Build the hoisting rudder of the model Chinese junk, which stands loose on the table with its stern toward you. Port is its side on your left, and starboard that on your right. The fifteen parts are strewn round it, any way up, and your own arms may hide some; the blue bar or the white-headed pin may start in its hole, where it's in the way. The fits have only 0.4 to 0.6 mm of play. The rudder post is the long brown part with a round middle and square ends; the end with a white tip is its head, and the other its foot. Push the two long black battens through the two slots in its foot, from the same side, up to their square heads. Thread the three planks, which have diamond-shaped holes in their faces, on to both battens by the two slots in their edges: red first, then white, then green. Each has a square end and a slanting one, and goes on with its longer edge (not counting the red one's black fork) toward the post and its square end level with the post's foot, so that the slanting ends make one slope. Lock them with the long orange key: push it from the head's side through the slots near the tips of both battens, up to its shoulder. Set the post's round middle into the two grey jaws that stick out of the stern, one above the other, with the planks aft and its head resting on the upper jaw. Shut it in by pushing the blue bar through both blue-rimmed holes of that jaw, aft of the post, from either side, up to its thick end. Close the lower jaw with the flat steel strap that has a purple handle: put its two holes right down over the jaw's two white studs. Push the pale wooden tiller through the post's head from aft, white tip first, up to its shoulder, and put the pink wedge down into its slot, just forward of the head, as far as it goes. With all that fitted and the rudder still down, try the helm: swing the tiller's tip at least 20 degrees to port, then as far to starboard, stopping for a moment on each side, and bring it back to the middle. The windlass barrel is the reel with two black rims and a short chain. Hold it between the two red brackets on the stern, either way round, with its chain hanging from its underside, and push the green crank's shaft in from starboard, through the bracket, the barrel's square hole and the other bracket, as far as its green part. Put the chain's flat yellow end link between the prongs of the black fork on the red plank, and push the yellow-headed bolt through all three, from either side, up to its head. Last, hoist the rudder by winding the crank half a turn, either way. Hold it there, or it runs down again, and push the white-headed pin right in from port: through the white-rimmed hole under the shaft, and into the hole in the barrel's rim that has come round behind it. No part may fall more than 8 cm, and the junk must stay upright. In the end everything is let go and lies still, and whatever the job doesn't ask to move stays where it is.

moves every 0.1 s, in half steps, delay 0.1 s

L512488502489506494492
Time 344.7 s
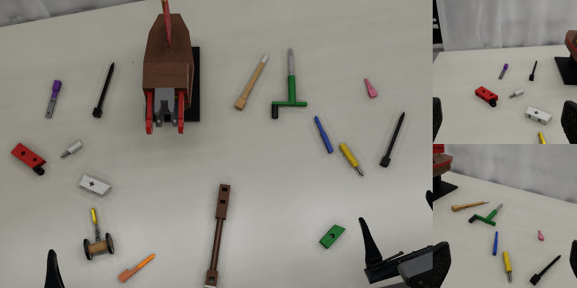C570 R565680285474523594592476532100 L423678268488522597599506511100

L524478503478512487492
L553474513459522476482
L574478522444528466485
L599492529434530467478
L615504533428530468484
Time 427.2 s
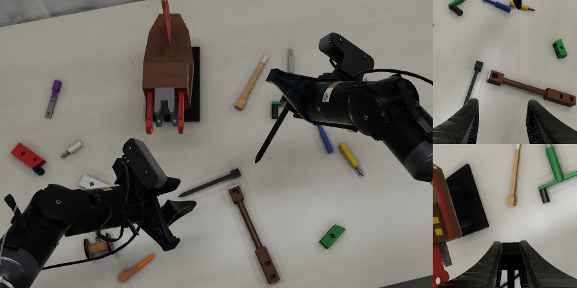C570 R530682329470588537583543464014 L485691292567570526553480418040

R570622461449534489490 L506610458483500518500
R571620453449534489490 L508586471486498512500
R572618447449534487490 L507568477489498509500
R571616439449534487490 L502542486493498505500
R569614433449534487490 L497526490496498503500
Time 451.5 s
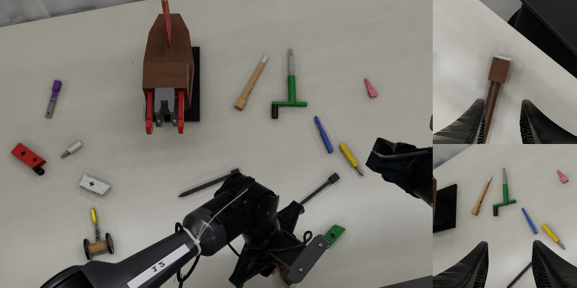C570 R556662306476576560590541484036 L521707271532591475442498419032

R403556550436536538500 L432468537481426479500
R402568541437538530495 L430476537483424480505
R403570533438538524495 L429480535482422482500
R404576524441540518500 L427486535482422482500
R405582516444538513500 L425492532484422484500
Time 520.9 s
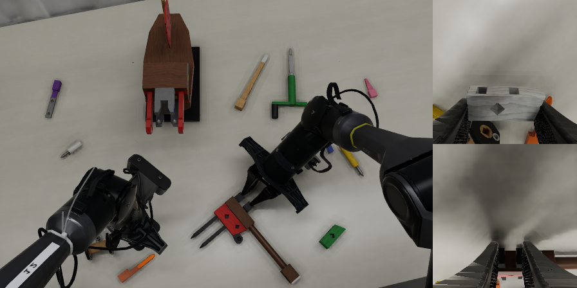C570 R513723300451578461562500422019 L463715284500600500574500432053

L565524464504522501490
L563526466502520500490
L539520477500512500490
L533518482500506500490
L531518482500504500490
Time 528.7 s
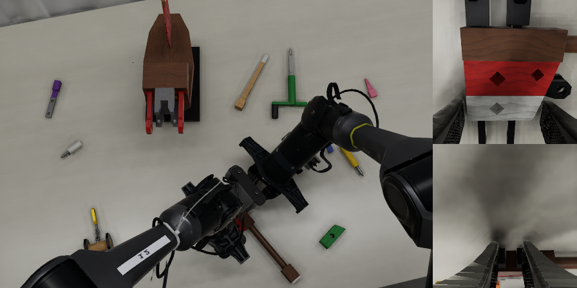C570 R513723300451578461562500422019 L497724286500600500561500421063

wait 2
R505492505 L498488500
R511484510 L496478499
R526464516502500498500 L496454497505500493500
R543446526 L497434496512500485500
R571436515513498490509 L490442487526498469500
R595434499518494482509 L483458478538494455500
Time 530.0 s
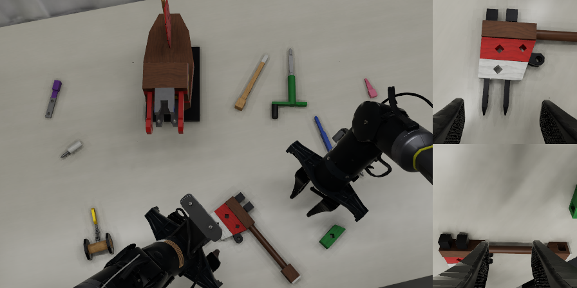C570 R543709290472592472569499428036 L489710279541581541566504425063

R589522451524490473500 L490494499523496477500
R559532467518494482500 L500498502512498487500
R535534482514496488500 L500498500507500493500
R516522498511498493500
R509508505508500497500 L499502496
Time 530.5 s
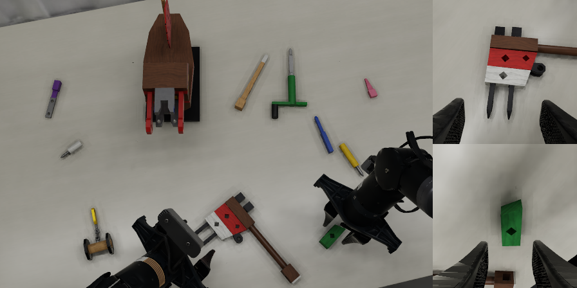C570 R552714283482596478571498430036 L489709280547574548569504427063

R505500507506500499500 L499502496
R505498507 L499502496
R503498506 L498502498
R503498506
R503498504
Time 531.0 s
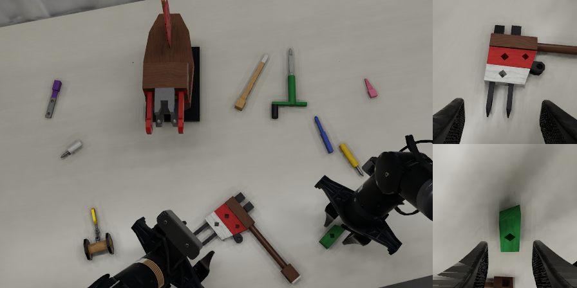C570 R552715284482596480571499430036 L489709279547574548568504427063

R502498502
R502500502
hold
hold
R498512498
R495524495
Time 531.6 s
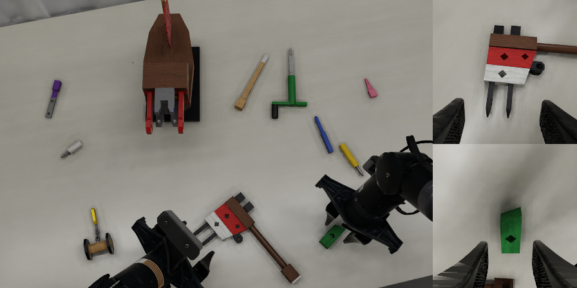C570 R552715284482597481572499430036 L489709279547574548568504427063

R493532493
R493534493
R491530493
R493520495
R493518493
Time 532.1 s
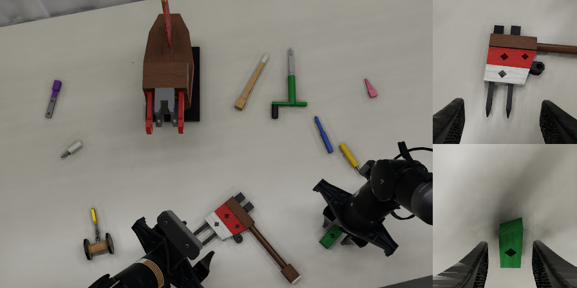C570 R552720284483597483572500430036 L489709279547574548568504427063

R493518493
R493522493
R493522493
R495518493
R495512493
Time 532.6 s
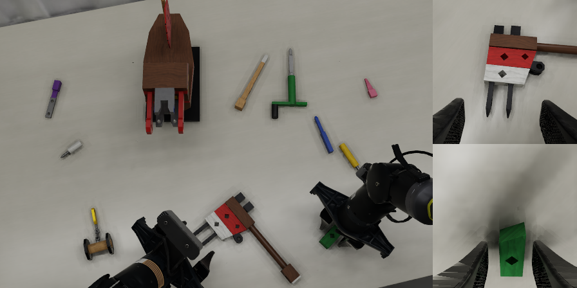C570 R551722283483597483572500430036 L489709279547574548568504427063

R497508494
R497508494
R497506494
R497506494
R497504496
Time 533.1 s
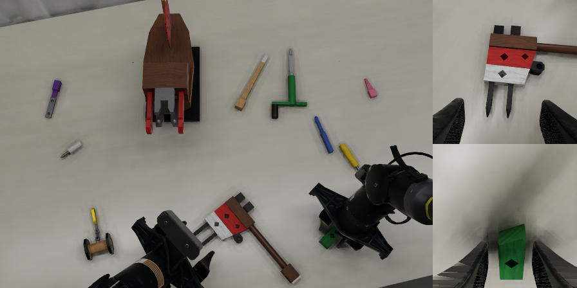C570 R551723283483597482572499430036 L489709279547574548568504427063

R498504498
hold
hold
hold
hold
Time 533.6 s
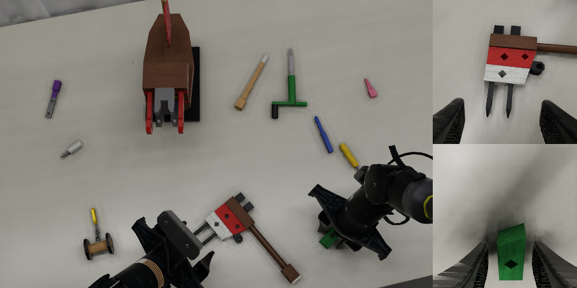C570 R551724282483597481572499430036 L489709279547574548568504427063

R500500500500500500473
R500500500500500500473
R500500500500500500487
R500500500500500500491
R500500500500500500491
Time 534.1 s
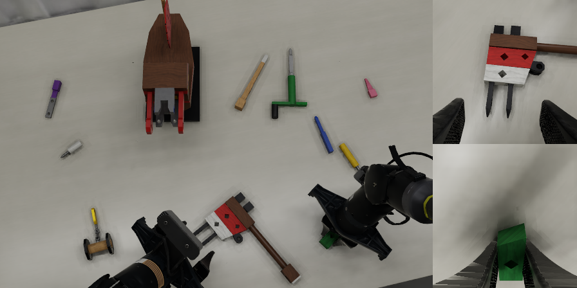C570 R551724282483597481572499430020 L489709279547574548568504427063

R500500500500500500491
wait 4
R500488500 L494480511498494498500
R502478500 L491460525497486494500
R510462532519494494490 L469434538483468490500
R518446565540486491490 L450416546470452486500
R521442602562478488490 L443408531455448476500
R520444624576474488490 L448406509446452467500
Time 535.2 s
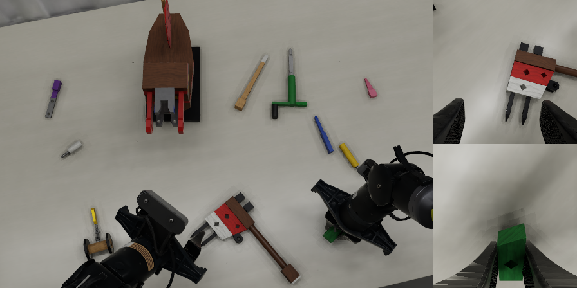C570 R553718288487599493576505435020 L481697287540577550584491446063

R506438634584472491490 L471396488446466452500
R494430634586468493490 L491384479449476445500
R476418618585464497490 L512374473460488438500
R464408606583462501490 L526366473468494435500
R446396588580458507490 L538364473474496434500
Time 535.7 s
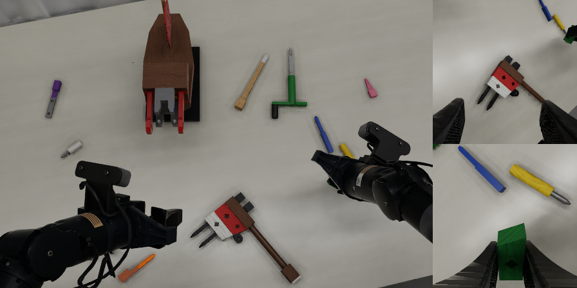C570 R552707312486588545588531465020 L477675285559573535581447475063

R434388574578454508490 L544362474476498434500
R421382550575450512490 L552366475471494434500
R413376533573448514490 L556370473463492432500
R404376505566446517490 L556394475455488442500
R401378487562446516490 L553418479452488451500
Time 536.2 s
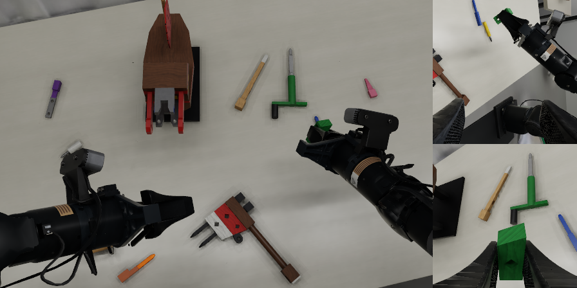C570 R535685321457554573587545518019 L487650281583547528549413501063

R402382465558446518490 L543444483460492466500
R406386451554446519490 L536462485467496475500
R410392436550444521490 L526476489480500483500
R414398422548444520490 L517484494489502490500
R419404409544444520490 L511488495497504494500
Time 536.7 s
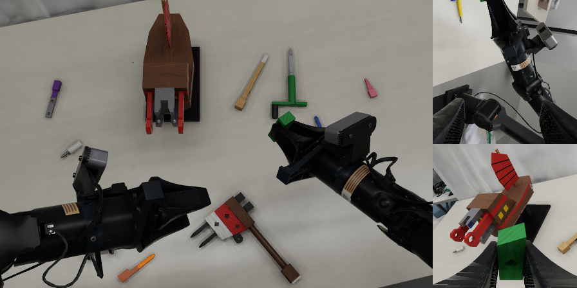C570 R519669313429526565569543558019 L491645279587542525538409519063

R425408399540444519490 L510488497499504496500
R434414390538446519490 L508488497
R439420383534446521490 L508488497
R448428388528452518490 L506492497
R455434397526458516490 L504494497
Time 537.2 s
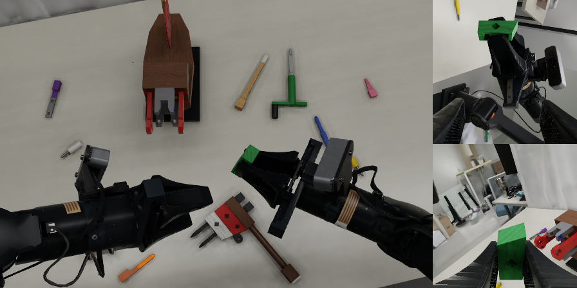C570 R504654291407502536534534588020 L492644279588541524537409519063

R464448421520468513490 L503496496
R469454441515478510490 L502498498
R482464465511488508490
R492470483509494505490
R499472494507498505490
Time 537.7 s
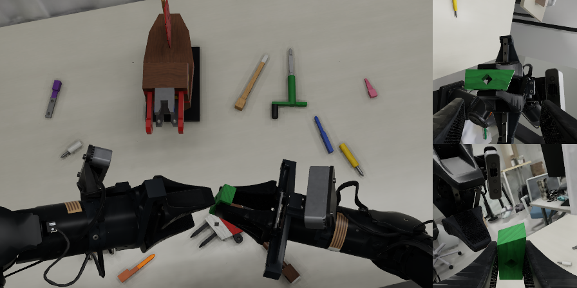C570 R499651282403498523522531593020 L493644279588540524536409519063

R500472498507500505490
R500474498507500505490
R500476498507500505490
R500480500505500505490
R500488500
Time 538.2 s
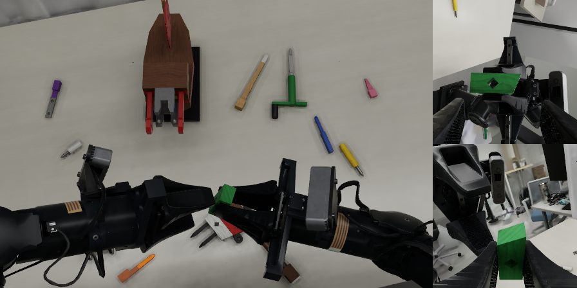C570 R499649282403496523521529593020 L493644279588540524536409519063

R500492500
R500496498
hold
hold
hold
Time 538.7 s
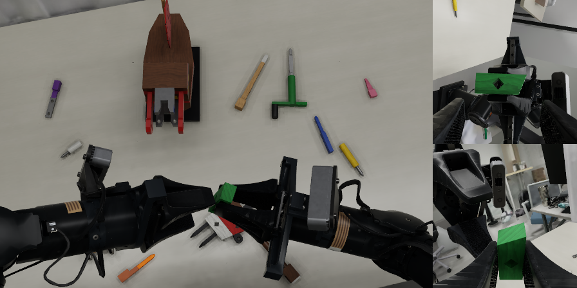C570 R499648282403495524521528594020 L493644279588540524536409519063

hold
hold
hold
L508506503
L517510506502502500500
L515510506
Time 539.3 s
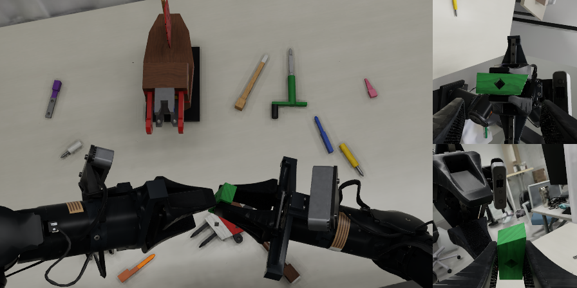C570 R499648282403495523521528594020 L494644279589540522537409518063

L515510510
L515508510
L515510510
L513510510
L513510508
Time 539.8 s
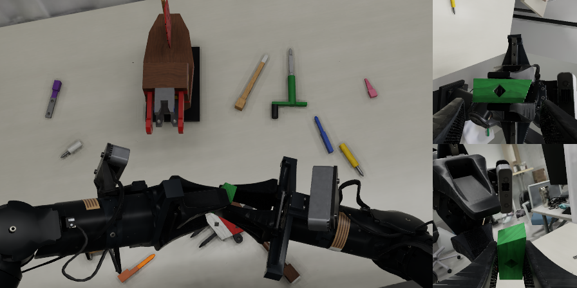C570 R499648282403495523521528594020 L497646280589540521537409517063

L515510508
L513508508
L505508507
L501504506
L499504504
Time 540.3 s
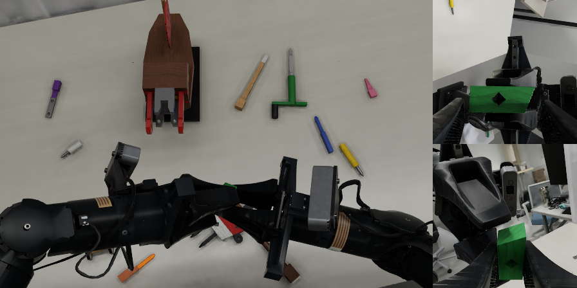C570 R499648282403495523521528594020 L500647280589540522537409517063

L499504504
L497504504
L498504502
hold
hold
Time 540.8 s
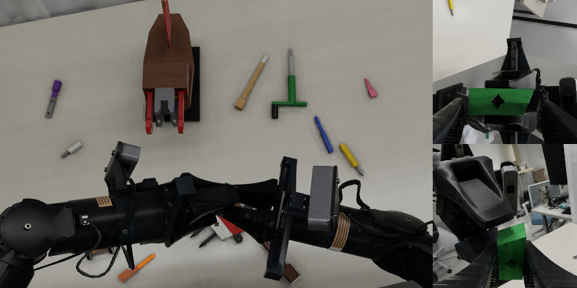C570 R499648282403495523521528594020 L500647281589540523537409517063

hold
hold
hold
hold
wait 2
L500498500502500500473
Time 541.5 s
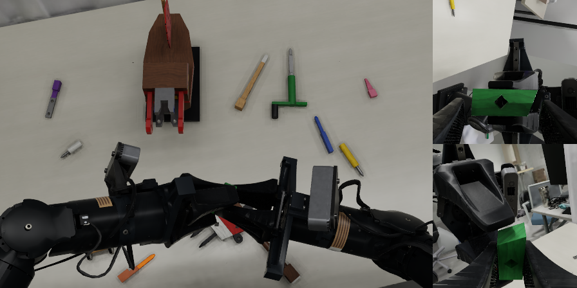C570 R499648282403495523521528594020 L500648281589540522537409518063

L500498500502500500473
L500498500500500500487
L500498500500500500491
L500498500500500500491
L500498500500500500491
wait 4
R500500500500500498514
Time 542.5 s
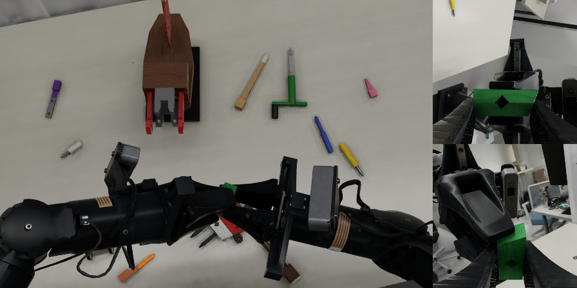C570 R499647282403494523521528594020 L500648281589540522537409518046

R500500500500500500508
hold
hold
hold
hold
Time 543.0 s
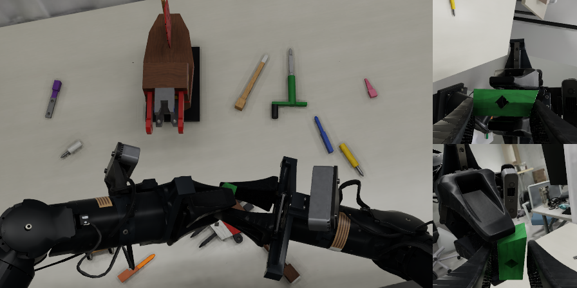C570 R500648282403494524521528594027 L500647281589540523537409518046

hold
R510502499
R523504497
R540506491
R550506488
R554508531494516497500 L490508503503498508490
R555510574486530496500 L479514507504496517490
R552516610481544493500 L466554516504492531490
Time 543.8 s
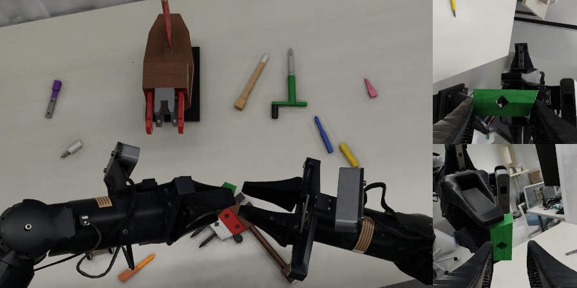C570 R509648285405495531528530591027 L499648281587543523540410517046

R548520625477550493500 L456590524502488543490
R549524634475552493500 L448616527503488551490
R552532638471554494500 L442632527503488555490
R556542637467556494500 L438638524506492557490
R561550631462556495500 L437636522508494558490
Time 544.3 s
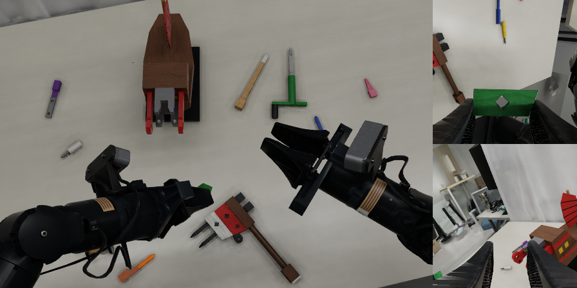C570 R518653309421507561558542570027 L488667285567567531566427517046

R566560624458556494495 L433632521514500560490
R569568616456556494495 L429630519520506561490
R571582602450556493500 L429626515526518564490
R573594590446556493500 L434622513531526567490
R571610572438554494500 L449610505534540561490
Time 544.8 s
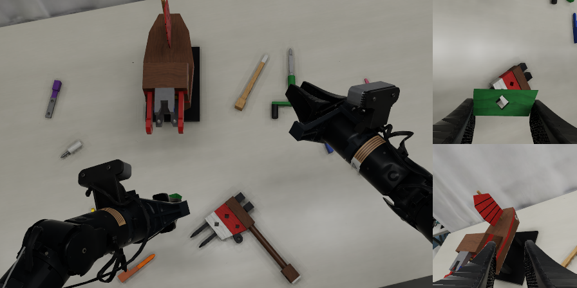C570 R531667331450533580580554527023 L474692289537585539591460502046

R565620555432550493500 L464600501537548555490
R553626527428546496500 L487590488534560547490
R543628508424544498500 L505582476531568538490
R526626483421540502500 L526578457522576529490
R507622463419534505500 L540578443517580522490
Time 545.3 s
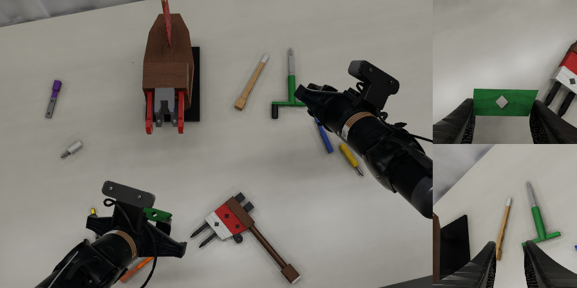C570 R541691337477572566581552471023 L471710286527585546591494458046

R488614440416528509500 L545574433508576515490
R475604428416522509500 L547570432501570510490
R455590413413516515500 L542558445496552503490
R440576403413514519500 L536548460492536501490
R425558395414510523500 L520532474494520501490
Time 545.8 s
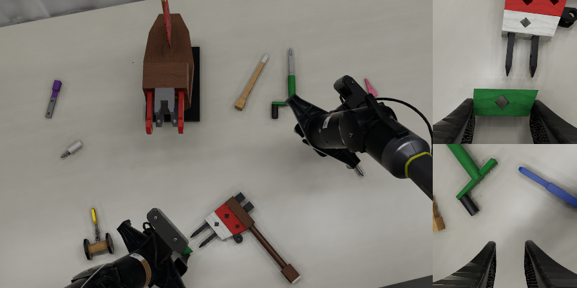C570 R536711323478596519569529433023 L481722277539586535565502424046

R414544392414506525500 L508520483496510501490
R414528400424502526500 L503510490
R417518410432500527500 L503508492
R435514431449500521500 L501506492
R450516449464498515500 L501506492
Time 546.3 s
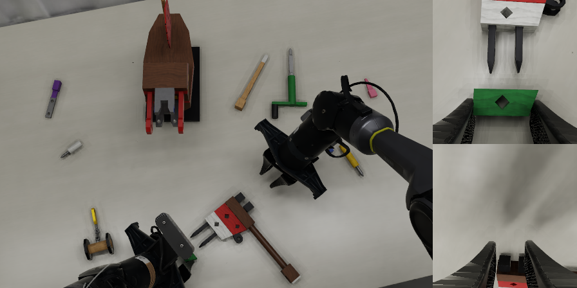C570 R519717305461588472563503422023 L482723275539586532562501421046

R472510470481498508500 L501504494
R486506484490498503500 L499504494
R495502491494498501500 L499504496
R499502494494498501500 L497504496
R499502494494498501500 L497504496
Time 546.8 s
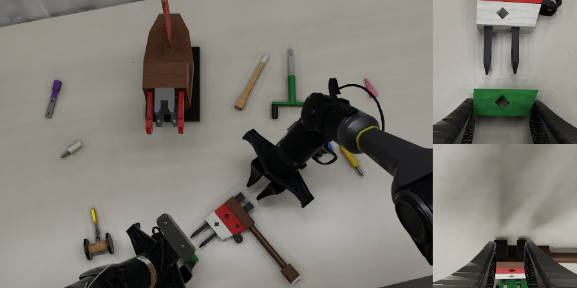C570 R516718303459586469563502422023 L482724275540586532561501421046

R499502494494498501500 L496502497
R499502494
hold
hold
hold
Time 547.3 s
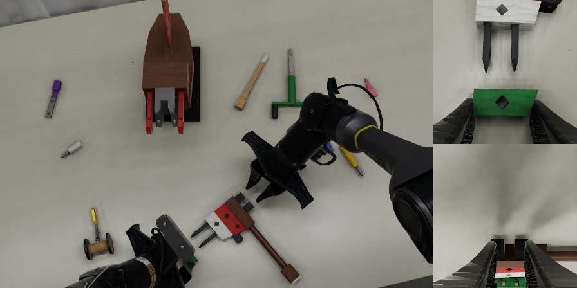C570 R516718302459585466564500423023 L482724275540586531561500421046

hold
R498504500
R496508497
R495512495500502498500
R493516495
R492516497
R493518493
